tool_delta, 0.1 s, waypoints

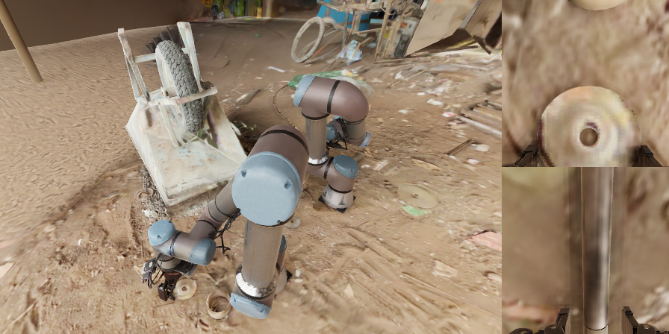R 368 836 1201, -33 94 9, -26 0 -97, 50. L -262 873 463, 0 100 -1, -42 -1 -91, 88. Camera 874, 0 59 81, 100 1 0

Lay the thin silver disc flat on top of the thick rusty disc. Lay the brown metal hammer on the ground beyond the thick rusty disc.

R500499500500500500460 L500499500500500500495
